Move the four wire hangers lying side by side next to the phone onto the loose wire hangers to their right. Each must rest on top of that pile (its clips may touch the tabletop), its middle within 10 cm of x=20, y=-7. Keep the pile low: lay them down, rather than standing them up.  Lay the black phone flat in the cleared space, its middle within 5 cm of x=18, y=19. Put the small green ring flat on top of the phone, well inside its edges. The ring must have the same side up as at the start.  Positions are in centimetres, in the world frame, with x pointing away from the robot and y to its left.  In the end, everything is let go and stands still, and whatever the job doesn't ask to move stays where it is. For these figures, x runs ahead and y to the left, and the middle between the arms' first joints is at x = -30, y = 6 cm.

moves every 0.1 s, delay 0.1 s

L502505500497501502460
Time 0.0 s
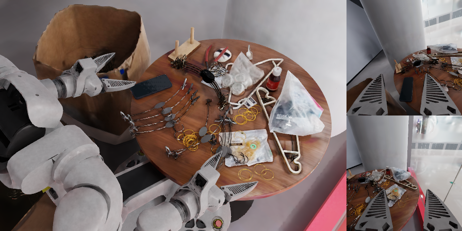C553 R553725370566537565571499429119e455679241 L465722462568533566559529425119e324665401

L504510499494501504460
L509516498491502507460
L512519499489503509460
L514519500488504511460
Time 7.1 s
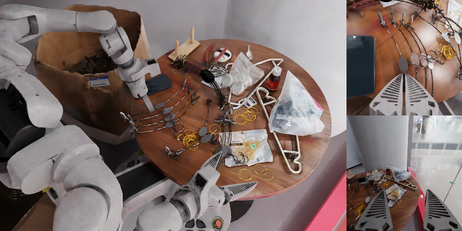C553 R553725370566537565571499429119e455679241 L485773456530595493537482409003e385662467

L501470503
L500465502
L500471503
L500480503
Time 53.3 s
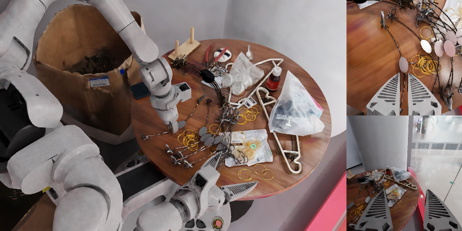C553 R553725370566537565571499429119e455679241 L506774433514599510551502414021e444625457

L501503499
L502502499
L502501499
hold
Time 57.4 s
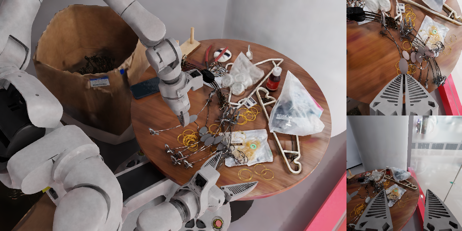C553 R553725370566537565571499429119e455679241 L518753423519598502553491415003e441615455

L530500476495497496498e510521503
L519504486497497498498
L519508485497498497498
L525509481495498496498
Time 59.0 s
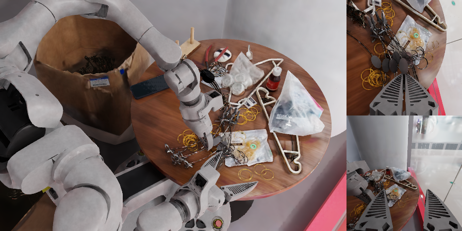C553 R553725370566537565571499429119e455679241 L537763406528596492555477419003e451634455

L502506501
L503505501
L503504501
L503503501
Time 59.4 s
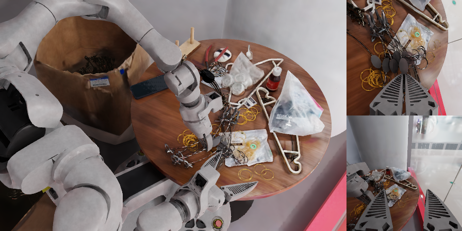C553 R553725370566537565571499429119e455679241 L537765407527596492555477419003e452635454

L503502502
L503502502
L502501502
L502501501
L502501501
L502501501
L502502501
L502501501
L502501500
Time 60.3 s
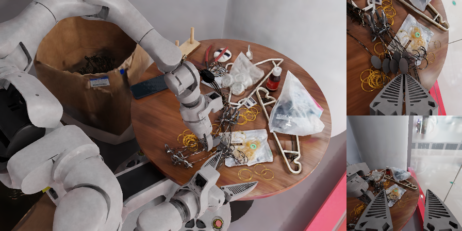C553 R553725370566537565571499429119e455679241 L537765407528596492555477420003e452636454

hold
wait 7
L500500500500500500520
L500500500500500500520
L500500500500500500515
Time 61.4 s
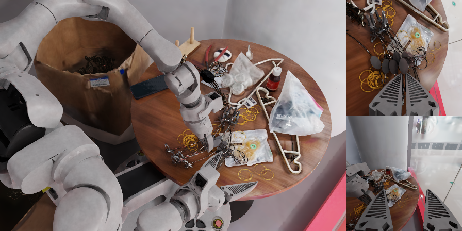C553 R553725370566537565571499429119e455679241 L538765407528596492555477420013e452636454

hold
hold
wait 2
L497491502500500501500
L494481503501501502500
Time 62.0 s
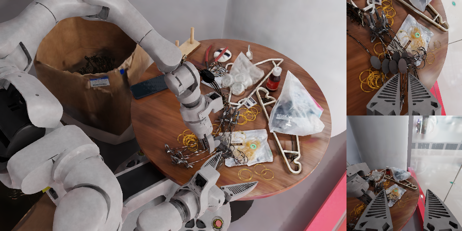C553 R553725370566537565571499429119e455679241 L538765407528596492555477420021e451635455

L486478513501502502500
L480481522502503503500
L482487522502502503500
L484492524501501502500e484494510
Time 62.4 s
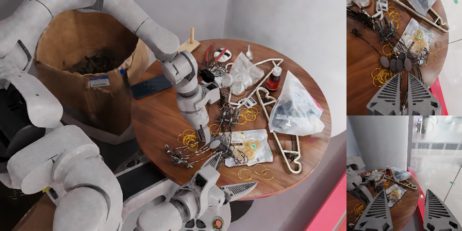C553 R553725370566537565571499429119e455679241 L533758413525597493554480418021e447631457

L480498528501502503500
L478500533502502503500
L487498521
L488497520501501501500
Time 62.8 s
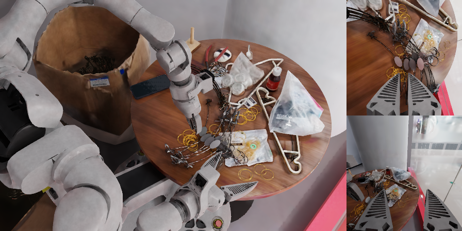C553 R553725370566537565571499429119e455679241 L526758423522597495554483417021e441629460

L483499525501502502500
L479499532501502503500
L488498521
L489498521501501501500
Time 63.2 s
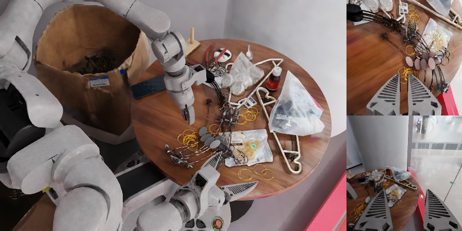C553 R553725370566537565571499429119e455679241 L520758433519598495553486416021e436627463

L484499526502502502500
L480498533502502502500
L488497520
L488498520501501501500
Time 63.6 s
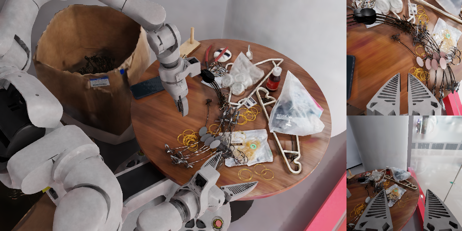C553 R553725370566537565571499429119e455679241 L514758442517598497551488415021e432626464

L483499526501501502500e492493501
L480499532501501503500e490494502
L490496521
L488497520501501501500
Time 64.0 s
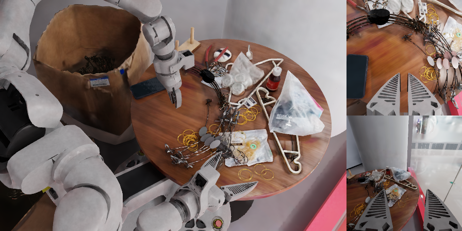C553 R553725370566537565571499429119e455679241 L508758452515599498551491414021e428625465

L484498526501502502500
L480499532501502503500
L487499519
L486500519501501502500
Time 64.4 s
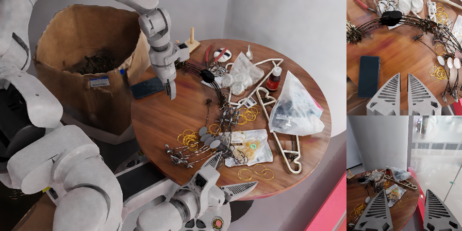C553 R553725370566537565571499429119e455679241 L503758462512599499550493413021e426625466

L482501525
L478501531502502502500
L485500518
L485502517500501502500
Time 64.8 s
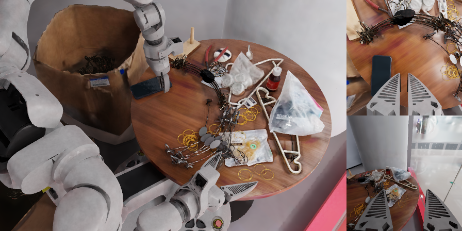C553 R553725370566537565571499429119e455679241 L497759471510599501548496412021e422625467

L480505523501501503500
L477507525501501503500e489511505
L484505514e491510504
L483508509499500502500
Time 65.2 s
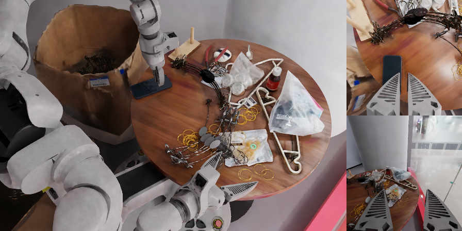C553 R553725370566537565571499429119e455679241 L491761480509600503547499412021e420627468

L485507510500501502500
L486506510
L488505507
L490504505500501502500
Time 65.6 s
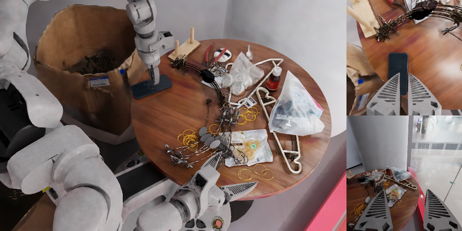C553 R553725370566537565571499429119e455679241 L486763485507600504546500411021e418629469

L492502504
L493502502
L493502502
L493502502
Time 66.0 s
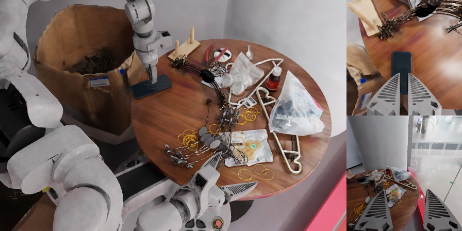C553 R553725370566537565571499429119e455679241 L484764487506600504546501411021e418630469

L494502502
L494502503
L495501501
L496500500e503496499
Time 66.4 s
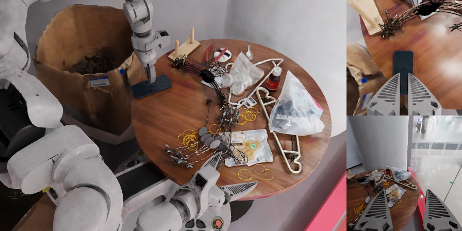C553 R553725370566537565571499429119e455679241 L482765488506600504546501411021e417630469

L497500499e504496498
L503497501
L503497500
L502498499
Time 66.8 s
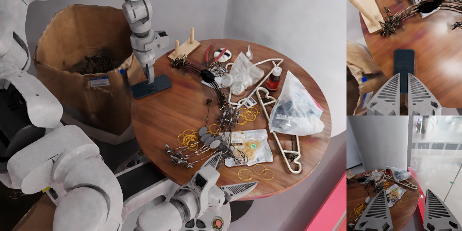C553 R553725370566537565571499429119e455679241 L481766488505600503546501411021e418629469

L502498499
hold
hold
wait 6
L500504501501500501540
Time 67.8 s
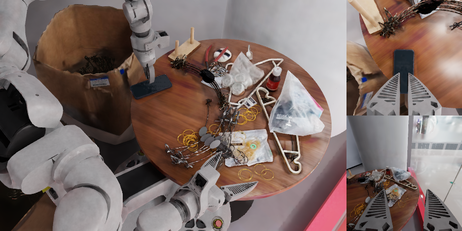C553 R553725370566537565571499429119e455679241 L482765488505600503545501411021e418629469

L500507501501500501540
L499510500500500500540
L498511500500500500540
L498511500499500500532
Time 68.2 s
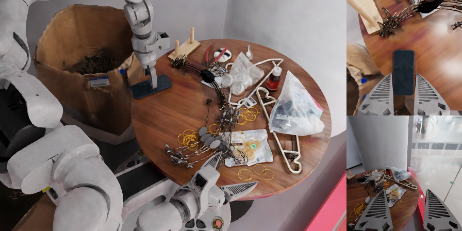C553 R553725370566537565571499429119e455679241 L482767488505600504545502411076e419630469

L498511500499500500515
L498512500
L499512500
L499511500
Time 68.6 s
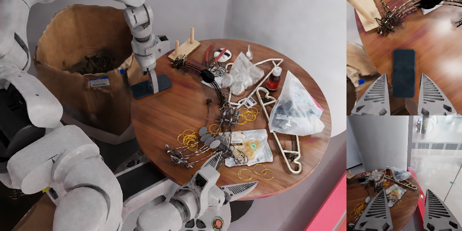C553 R553725370566537565571499429119e455679241 L482771488505600504545501411099e419632469

L499509500
L500508500
L500506501
L499506501
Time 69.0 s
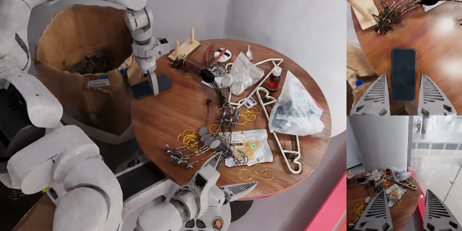C553 R553725370566537565571499429119e455679241 L482774488505600504545501411099e420633469

L499506501
L499505500
L499505500
L499505500
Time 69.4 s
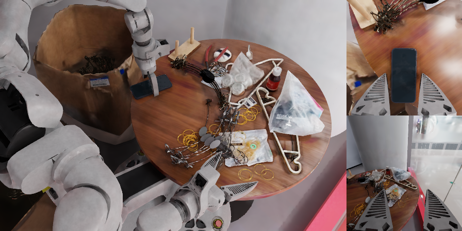C553 R553725370566537565571499429119e455679241 L482775488505600504545501411099e421634469

L499503500
L499502501
hold
hold
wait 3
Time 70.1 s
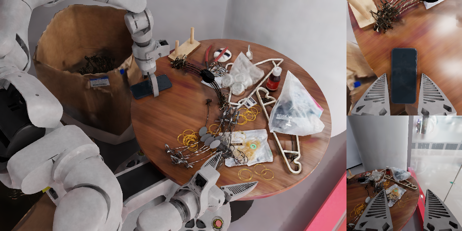C553 R553725370566537565571499429119e455679241 L482776488505600504545501411099e421635469

hold
L500500500500500500460
L500500500500500500460
L500500500500500500460
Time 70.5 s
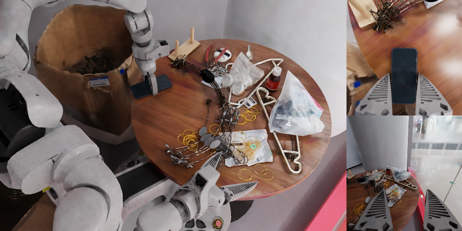C553 R553725370566537565571499429119e455679241 L482776488505600504545501411076e421635469

L500498498500500500460
L500498499500500500460
L500498500500500500460
L500491500
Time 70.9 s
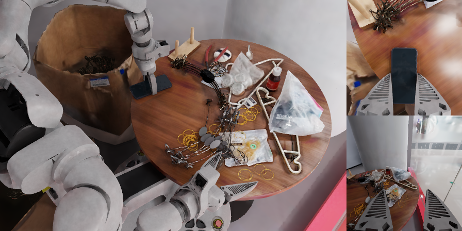C553 R553725370566537565571499429119e455679241 L481776488505600504545501411072e421634469

L500483500
L499482500
L499485500
L499491500
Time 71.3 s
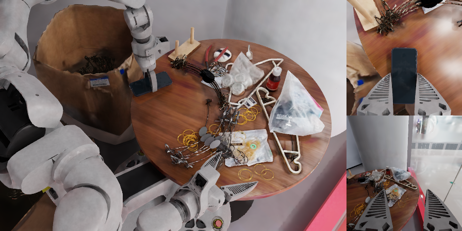C553 R553725370566537565571499429119e455679241 L482771488506600504545501411072e419632469

L499495499
L499498499
L499498499
L499498499
L498498499
L498498499
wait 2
L505499491
L511499483500498500490
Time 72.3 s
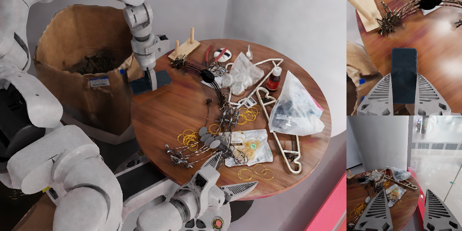C553 R553725370566537565571499429119e455679241 L482770487505600504545501411072e419631469

L518499475500497500490
L521499472501497500490
L519499476501498499490
L519499476501497499490
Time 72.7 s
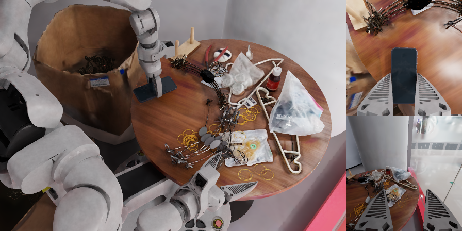C553 R553725370566537565571499429119e455679241 L488769477504600504549501413072e423631468

L521499473500496500490
L523499470500497500490e514504497
L521500472501497500490e514504496
L516504472500497500490
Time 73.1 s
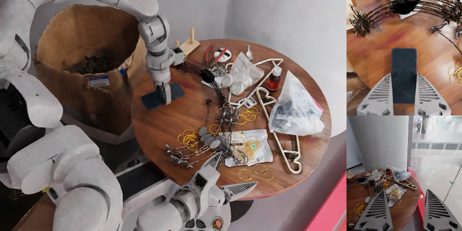C553 R553725370566537565571499429119e455679241 L496768467504600504553501415072e428631467

L515503477
L509502486500498500490
L507505490
L507508491e513495493
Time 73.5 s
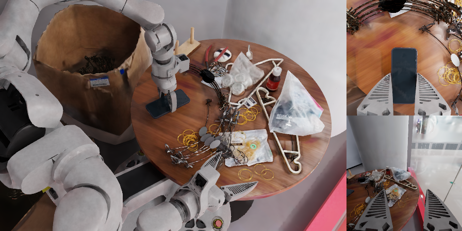C553 R553725370566537565571499429119e455679241 L500769459504600504555501417072e432631465

L507508490500498499490e515494492
L509501496
L508502498
L504506498
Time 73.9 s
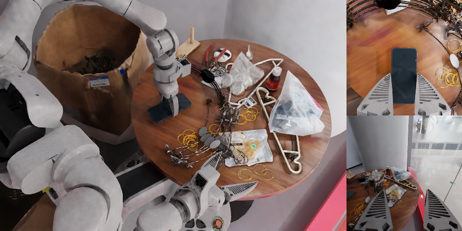C553 R553725370566537565571499429119e455679241 L502771456504600505556501417072e436630464

L503508499
L502506500
L502506501e507498496
L502506501e508498496
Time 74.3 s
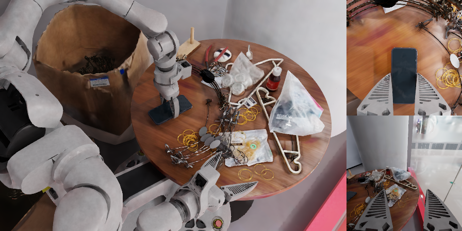C553 R553725370566537565571499429119e455679241 L502774456504600504556501417072e437631463

L505502502
L504502501
L503503502
L502503501
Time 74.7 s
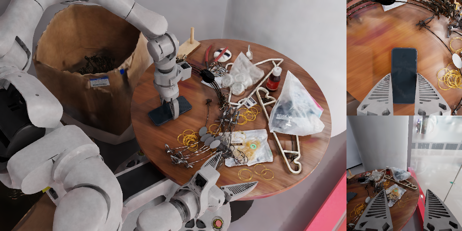C553 R553725370566537565571499429119e455679241 L502775456504600504556501417072e438631462

L502502501
L502501501
L501501501
L501501501
L502501501
L502501501
L501501501
L501501501
L501501501
L502501501
L502501501
L501501500
R500500500500500500460 L501501501500500500525
R500500500500500500460 L501501501500500500525
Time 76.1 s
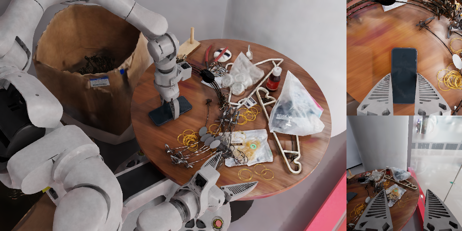C553 R553725370566537565571499429109e455679241 L503775456504600504557501418072e438631462

R500500500500500500460 L501501500500500500523
R500500500500500500467
R500500500500500500476
R500500500500500500495
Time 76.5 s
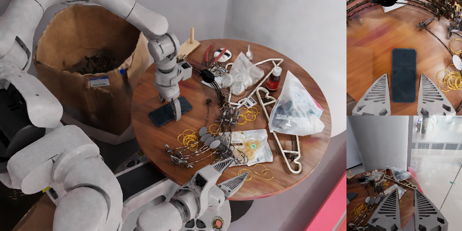C553 R553725370566537565571499429044e455679241 L503775456505600505557501418095e439631462

hold
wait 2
R503503505497499502500 L499490500500499499500
R506506510494499505500 L499479499499498498500
R509505518492498506500 L494469506499497497500
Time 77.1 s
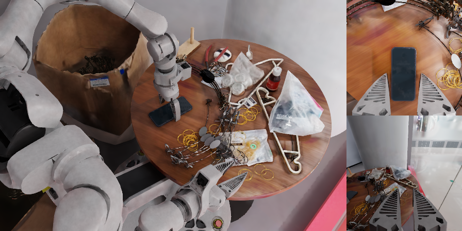C553 R554727370565541564571499429041e458682242 L502773455505600504557500418095e437630463

R511505522491497507500 L490465512500496496500
R512500521493497504500 L488470512500497496500
R515497520493498503500 L483479516500497496500
R515502519492498505500e577526537 L477486522500496496500
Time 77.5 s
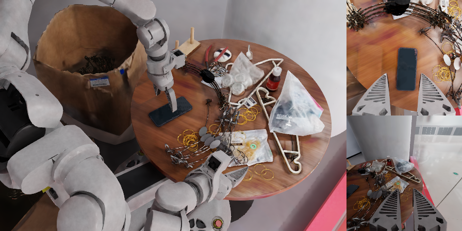C553 R555732377557556560573500431041e478700252 L498762458509600503560497420095e425623466

R519499521491497504500e590500528 L473487523499496496500
R517497515494498501500 L482490515499498497500
R517498513494499501500 L482490515499498497500
R510506516492499506500e583409499 L477489518499498497500
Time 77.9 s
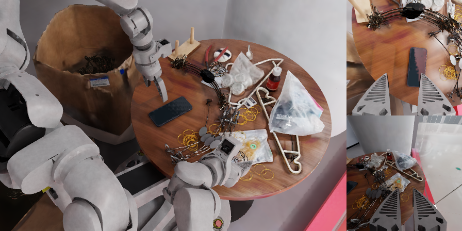C553 R559733383551565556575498434041e506699261 L489759466514599503563493423095e411622468

R512512517489498507500e582409517 L472488522499497497500
R512508512491498504500e553441521 L483491515499498497500
R515502514492498503500 L483491515499498497500
R511506517492498506500 L476489518499497497500
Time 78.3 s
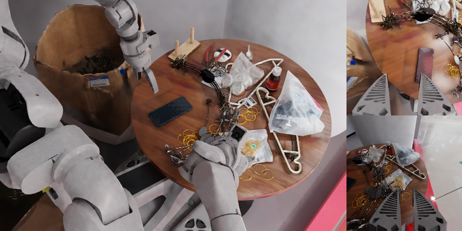C553 R561739387543576548576498436041e530674265 L480755473517599502565490425095e398622468

R524493525492499505500e541489541 L472488521499497496500
R527486524494499503500e537483536 L483490514500498497500
R531488530492497506500e543481549 L483491514499497497500
R528485527492499504500e540469545 L488494510
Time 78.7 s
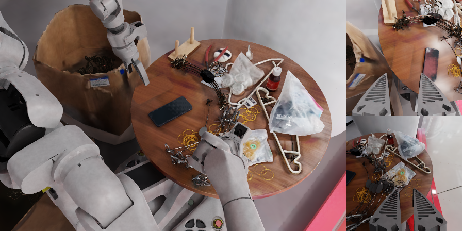C553 R560745390535583543578500437041e537673272 L472752480521598502567487427095e385624466

R529486534489498507500e549456565 L483493514500498498500
R527485533489498507500e546454564 L486493512
R532487539484496509500e550451584 L487494511500498498500
R537491543479494511500e551447604 L489494510
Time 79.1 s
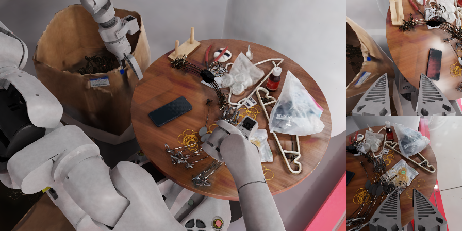C553 R562749395527588539578503437041e544671283 L466750484523597502569485429095e378626464

R542493546476493513500e547444622 L493496507e494497496
R547492548474492513500e536443636 L498497503
R548490547476492511500e517449642 L503494505
R540495541478493512500e493465646 L503496504
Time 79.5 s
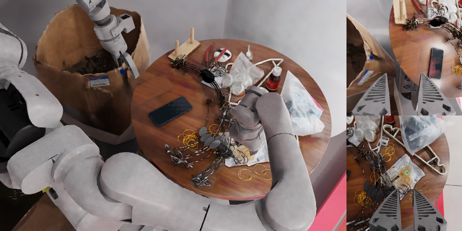C553 R568754405509597521580505441041e554664310 L463749485523597501569484429095e376626463

R527495529484495509500e486474613 L502498503
R517502522488497506500e481486588 L502499502e504491499
R511505519493499503500e481495564 L502499502e505489499
R506508515e485502538 L506492508
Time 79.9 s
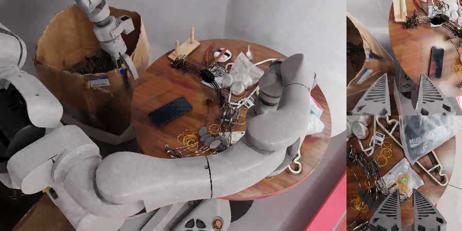C553 R576757413499600505582503444041e553658340 L462750484523597500569484429095e376625463

R502511509 L505494506
R500513503 L502498503
R499510501 L501499503
R498508501e495498510 L501499503e505490499
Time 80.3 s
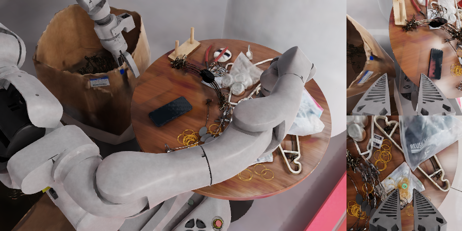C553 R579760417500600503583502444041e549659349 L463749486523597501569484429095e377623462

R499507501499499501500e496496509 L502499502e506488499
R502503505e496496510 L507492508
R502500505 L505495505
R501502502 L502498502
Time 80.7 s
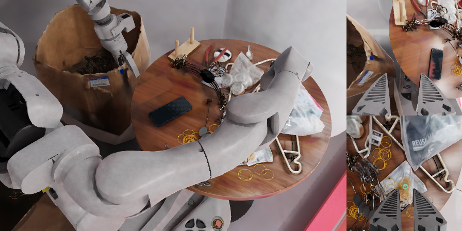C553 R578763417498600502583503444041e547659352 L463749486523597501569485429095e379621462

R502504502 L501498502
R502504501 L501499502
R500503500 L501499502
R500502499e499496502 L501499502e502496499
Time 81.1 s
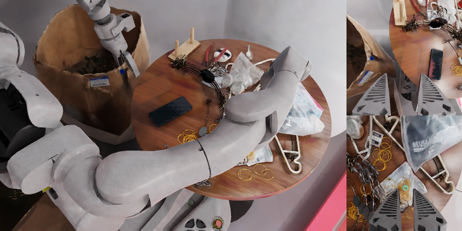C553 R578764417499600503583502445041e547659353 L463749486524597502569484429095e379621462

R500502499e499496502 L501499501
R500498505 L504497504
R499498504 L503498503
R501499502 L502499502
